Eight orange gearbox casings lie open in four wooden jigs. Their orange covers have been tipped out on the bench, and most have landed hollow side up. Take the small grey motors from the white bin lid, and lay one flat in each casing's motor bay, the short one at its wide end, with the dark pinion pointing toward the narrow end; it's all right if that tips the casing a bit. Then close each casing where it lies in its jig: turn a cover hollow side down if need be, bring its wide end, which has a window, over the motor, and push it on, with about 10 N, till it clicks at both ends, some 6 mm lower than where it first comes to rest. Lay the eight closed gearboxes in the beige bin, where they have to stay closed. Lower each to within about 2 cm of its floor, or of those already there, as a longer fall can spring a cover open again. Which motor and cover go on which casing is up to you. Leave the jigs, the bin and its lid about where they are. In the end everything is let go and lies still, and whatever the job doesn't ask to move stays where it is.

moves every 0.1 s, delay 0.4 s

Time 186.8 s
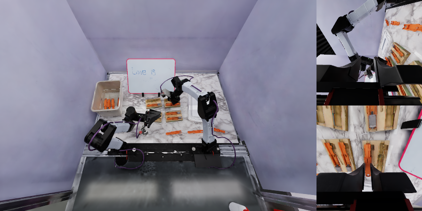C560 R528726386459591493489502599017 L503691340599500484500600501044

R500501500
hold
R501503500
R502505500500499500490
R502507499
R502509499
R503511498499500499490
R503513498498500498490
R505516496497500497490
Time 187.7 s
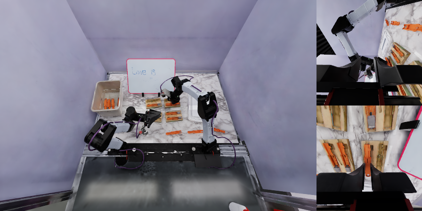C560 R528727387458591494489501599017 L503691340599500484500600501044

R506518494496500496490
R508521492495500495490
R510525490494500495490
R511527489494500494490
R511527489494500494490
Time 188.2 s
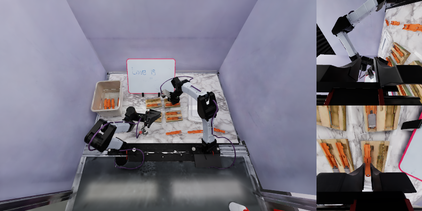C560 R528728387458591494488501599017 L503691340599500484500600501044

R511524489494501494490
R511524489494501494490
R511524489494501494490
R511524489494500494490
R511524489494501494490
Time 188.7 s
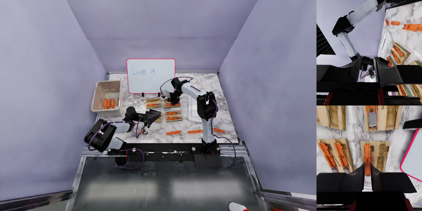C560 R528730386458591494488502599018 L503691340599500484500600501044

R511524489494501494490
R511524489494501494490
R511524489494501494490
R509519491495500495515
R507515493496500496515
R505509496498500498514
R501500500500500499500
R498489504503500501500
R497485507504500502500
R497480507504500502500
R497475507504500502500
R500465504504501502515
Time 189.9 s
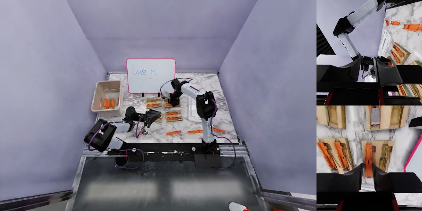C560 R529732385460591491488504599031 L503691340599500484500600501044

R504457500503501502515
R521459485502503501511 L504503506495496503500
R536459474503506502500 L508507513489493506500
R555469460503508501500 L517513527478484514500
R566480451502509501500 L525515540470477519500
R568490450502509501500 L531521552461470525500
R567496451502509502500 L530532558453465530500
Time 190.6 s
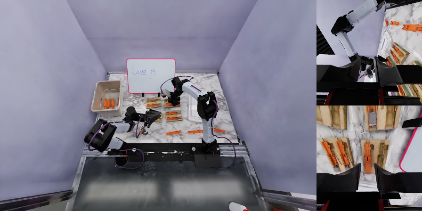C560 R530727385459591494489502599045 L503692340599501485498600498044

R566498452503508502500 L527544560447462534500
R565498452503508502500 L524550558444460535500
R564498451503507502500 L519549551446461534500
R563499448502506502500 L515545544449463533500
R547500454500502502500 L507535528460471526500
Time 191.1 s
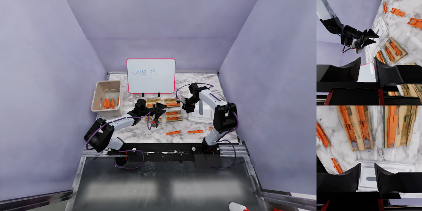C560 R558722365459591498505504600046 L515695356597522507482590461044

R531500462499499502500 L500526513470478520500
R517500471498496502500 L495517499479485514500
R514501473498497503500 L499508497485490509500
R516501472498499503500 L505501500489493506500
R516500472498500503500 L509499502491494504500
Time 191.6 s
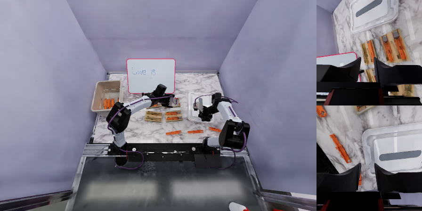C560 R585722350460591510521498598046 L525709379576562519484546413044

R513502473498499503500 L510499504492494504500
R512505474498499503500 L510499504493495503500
R511508475497499503500 L510498504493495503500
R511509475497499502500 L510498503493495503500
R507516480497498502500 L511497504493495503500
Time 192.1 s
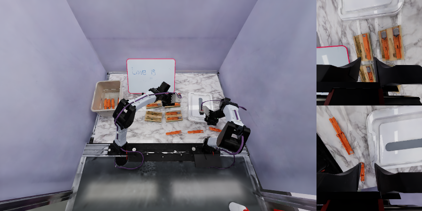C560 R595723343460591511523498597046 L524714380565575515491527404044

R503524482497498502500 L511497504493495503500
R500527486497498502500 L510498504493495503500
R501526492 L509500502493496503500
R502517497 L508501501494496503500
R501511498 L507501501494496503500
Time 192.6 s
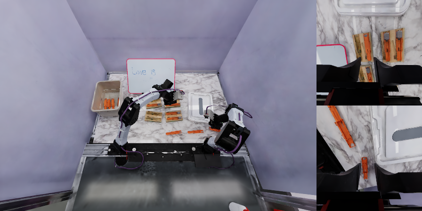C560 R601727337459590512525498597046 L526716383559579513497518402044

R501506497 L508501502495496503500
R499503495 L508500503495497502500
R498502494 L508501502495497502500
R497502493497499501500 L508501502495497502500
R497502492496499501500 L507501502495496502500
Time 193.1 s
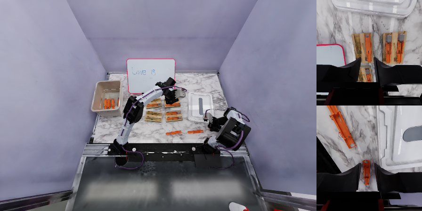C560 R601734336458590511524499597046 L527719386555583509502509400044

R497502493496500501500 L507501503495496502500
R497501493497500501500 L506509501496497502500
R497501494 L506518499497498502500
R498500495 L505522496
R499499497 L506522497
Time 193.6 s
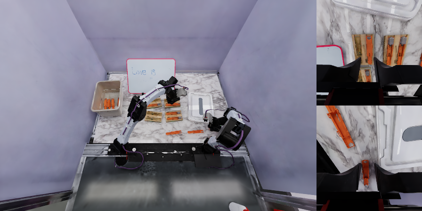C560 R602735336458590512523498597046 L529721388551586506506503400044

R499499498 L508516498
L510509500
L511503501502500497500
L510500500502501497500
L510499499502501497500
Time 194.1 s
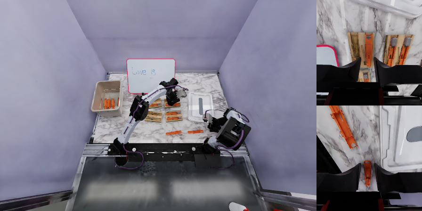C560 R601735335457590510523501597046 L529728387547588503509499400044

L509499499501501498500
L509498499
L509497499
L508497500
L506497501
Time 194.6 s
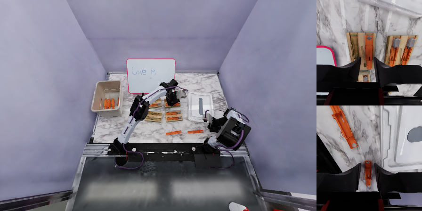C560 R601735334457590509523501597046 L529731388548588504510499400044

L504496502
L502496503
L501497502
hold
L498501499
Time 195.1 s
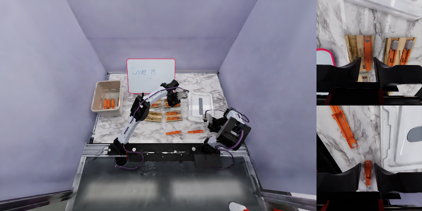C560 R601735334457590509523501597046 L531731387548588504509499400044

L498502499
L498502499
L498502499
L498502498
L498502498
L499502498
L499501498
L499502498
L499501498
L499501498
L499501498
L499501498
R501500501500500500486 L498501497
R501500501500500500486 L498501496
R500500501500500500473 L499500497
R500500501500500500482 L501495500
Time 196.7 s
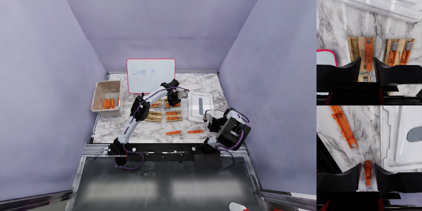C560 R601735334457590509523501597046 L532730388549587504509500400044

R500500501500500500472 L502493501
R500500501500500500479 L502493501
R500495501500500500479 L502493501
R501489501500500500479 L502493501
R501477501 L502494501
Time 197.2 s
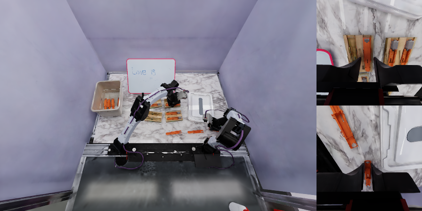C560 R601735334457590509523501597021 L531732386548588503509498400044

R501466501 L501494501
R502464502 L501494501
R499469499 L501494501
R497481496 L501494501
R497489496 L501494501
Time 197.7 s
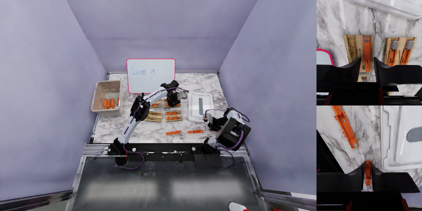C560 R601733334457590509523501597021 L531732386548588503509498400044

R499493498 L501494501
R500494500 L501494501
R501494502 L501495501
R502494502 L501497501
R502495502 L501498501
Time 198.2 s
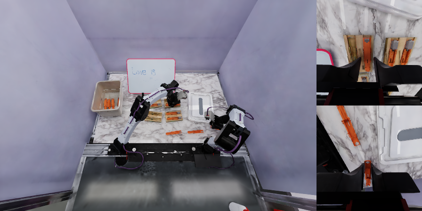C560 R601725334457590509523501597021 L531732386548588503509499400044

R501496502
hold
hold
hold
hold
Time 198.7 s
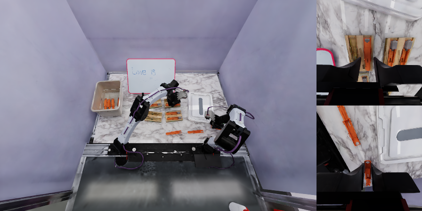C560 R601724334457590509523501597021 L531730387549587504509499400044

hold
hold
hold
L499502499
L499503499
L499503500500501500487
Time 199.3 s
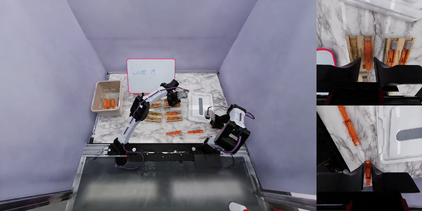C560 R601724334457590509523501597021 L531730387549587504509500400044

L499503500500501500487
L499503499500501500490
L500502499
L500502499
L499502499
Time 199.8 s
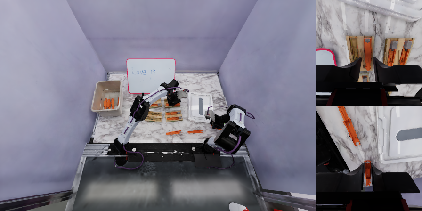C560 R601724334457590509523501597021 L531730387549587504509500400037

L500502499500500500483
L500502500500500500483
L501500501501500500472
L501499501501500499481
L501497501501500499482
L501495501501500499482
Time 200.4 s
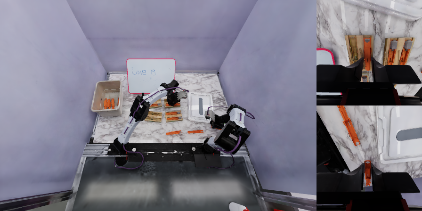C560 R601724334457590509523501597021 L531730386549587504509499400023

L501487501
L501480501
L500467501
L500456501
L488452501500496500490
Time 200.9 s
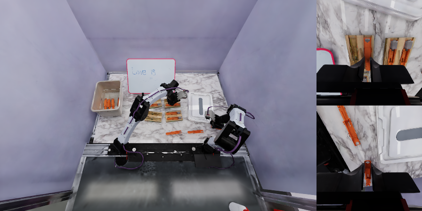C560 R601724334457590509523501597021 L531730386549587504509499400018

L474455499498492501490
L447462498496484502490
L428461501497476501490
L411462505497469501490
L410460514500466499490
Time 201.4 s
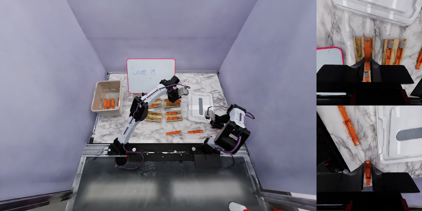C560 R601724334457590509523501597021 L532719387551586506509502400018

L413464517502465499490
L414471514501465500490
L413476512499466501490
L412475511499466502490
L411475509498466502490
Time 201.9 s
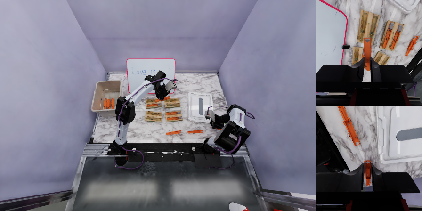C560 R601724334457590509523501597021 L505704385548586515535497406018

L409476504496465502490
L408477501495466502490
L408478500494466502490
L408481500495466502490
L409482501496466501490
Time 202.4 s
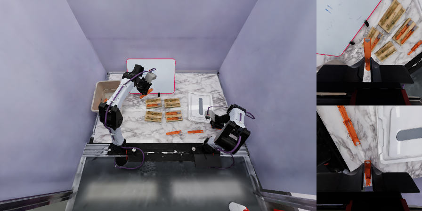C560 R601724334457590509523501597021 L476692389542585534565498424018

L407491500496466501490
L406497500497465500490
L409505501497466500490
L412512502497467500490
L432531505497474500490
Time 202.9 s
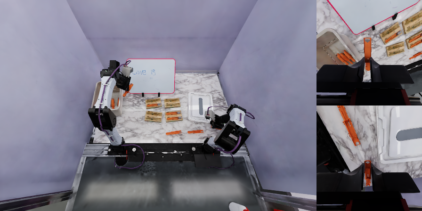C560 R601724334457590509523501597021 L438683391524586546592495461018

L449548507498479500490
L474572507498487501490
L489585507499491501490
L495580510503494503490
L495570515507495505490
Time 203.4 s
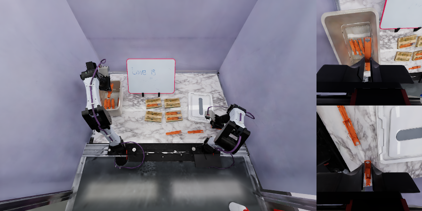C560 R601724335457590509523501597021 L409683389508586551600493495018

L493551520509496506490
L491540521509496506490
L488525520507496505490
L488521515505496504490
L490516510502496503490
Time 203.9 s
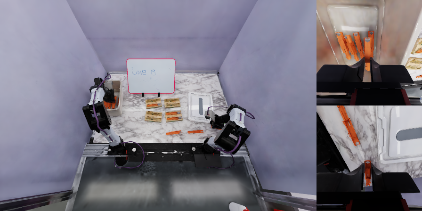C560 R601724335457590509523501597021 L407719384508590543599489505018

L491514506500496503490
L492512503498496502490
L493512502497496502490
L493513501497496501490
L493513500497496501490
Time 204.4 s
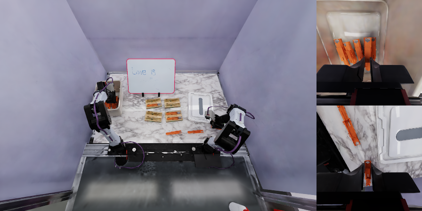C560 R601724335457590509523501597021 L406725388505586551600492504018

L495511500497497501490
L496506500498498501490
L497501501
L498500500
hold
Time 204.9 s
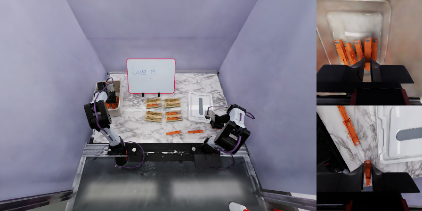C560 R601724335457590509523501597021 L405728389503586551600493506018

hold
R491497503497504505490 L499500500500500500514
R482493507494508510490 L499500501500500500513
R462484517487518521490 L499493501500500500512
R442478523480526533490 L500485501
R425472526474534543490 L498463502
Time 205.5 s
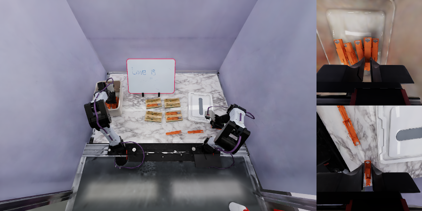C560 R601724335457590509523501597022 L405728389502587550600493507018

R417467527470539548490 L497445501
R412462528467542551490 L495424500
R411458532466544553490 L493411496
R425462531471539547490 L501412488501501496500
R438468527475533541490 L511419480501501492500
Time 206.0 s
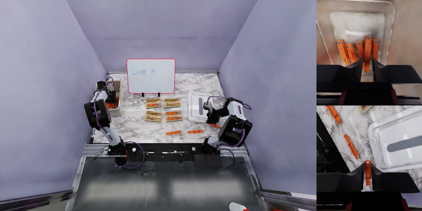C560 R588718344439579508539521590021 L404725390501587549600494508030

R452473521480526534490 L539444469503502483500
R461474521485520528490 L562462465506502474500
R467476521488517525490 L583475462511502466500
R469479520489515524490 L594480465516501461500
R469479520490515523490 L601483473517503458500
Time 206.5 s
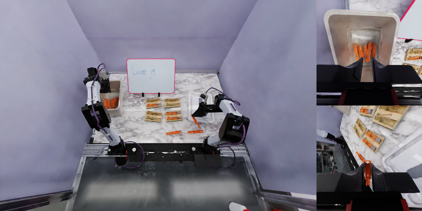C560 R562709352414547521550568553021 L401696395500584554599494509030

R469477521491515523490 L601481481518504457500
R468474523492515523490 L598482486512508456537
R469472525493517522490 L597485485505513455537
R467472527492519522490 L596487482499518455527
R467472529492521523490 L596490478495522455500
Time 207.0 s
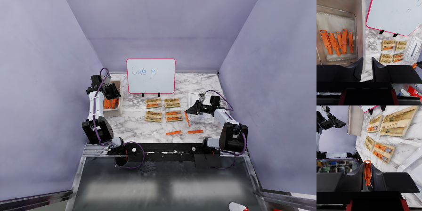C560 R550705357411530534540587529021 L427692380527573562591459508030

R461472532490524525490 L591490475494523457500
R455471534489527527490 L586489475494523458500
R460473530493524523490 L574488478495520462500
R471476527496521518490 L565486479496519466500
R490480523500517512490 L556482481498517469500
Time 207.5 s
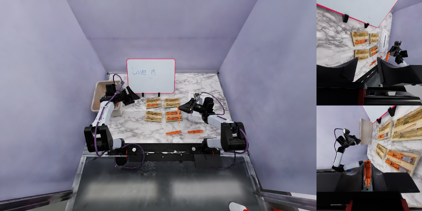C560 R536700362412516545522597510021 L462693374566551556562421499066

R497483519503513509490 L552480482500516471500
R500484513505509506490 L552482479500515474500
R500487510505506505490 L553482477501514475500
R500487507505505504490 L543480479503511481500
R500487506506504503490 L531479483505506487500
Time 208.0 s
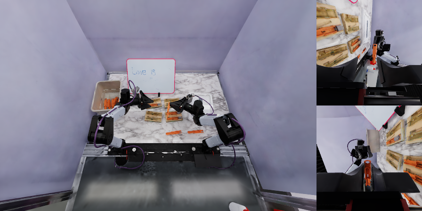C560 R522697368419508558506600495021 L489697368590525536526403502066

R500488505506503503490 L515479491506502492500
R499488504506503503490 L507483495506500495500
R499489504505502503490 L502489497504499497500
R499491503504502502490 L501492496504500498500
R500494502503501501490 L501493495503500498500
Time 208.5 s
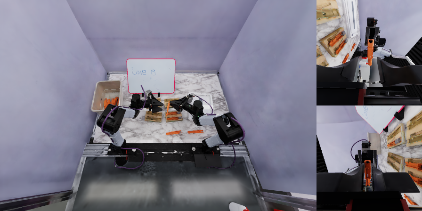C560 R522696370421507562504600494021 L507696362598506521505400505066

R500496501 L500494495503500498500
L500494495503500498500
L500495495503501499500
L499497496
L499497497
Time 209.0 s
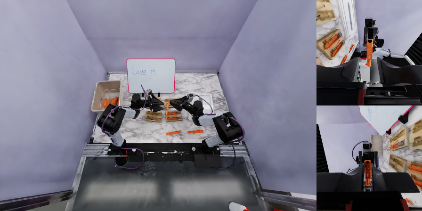C560 R522693371423502564502600498021 L508694362597504522503400503066

L499497497
L499498498
hold
hold
hold
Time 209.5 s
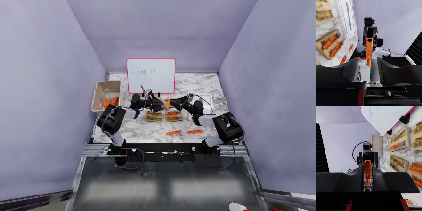C560 R522693371423502564501600499021 L508693361597502522502400501066

hold
L505500499
L510499497501500499500
L515498496
L517497497502499498500
L512499501
L507499505501497499500
L503501507
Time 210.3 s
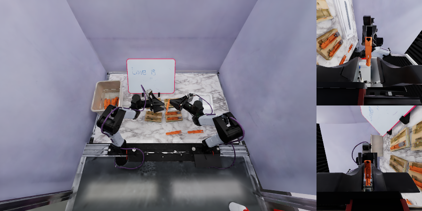C560 R522693371423502564501600499021 L509692360598501521501400500066

L502502507
L502503506
L501502505
L501503504
L501502504
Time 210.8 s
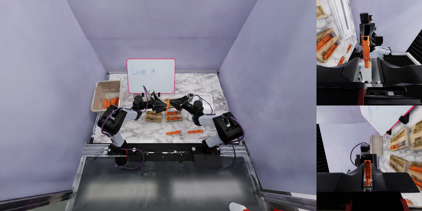C560 R522693371423502564502600499021 L513691358598500521500400497066

L501501503
L501499502
L501497501
L501497501
L501498500
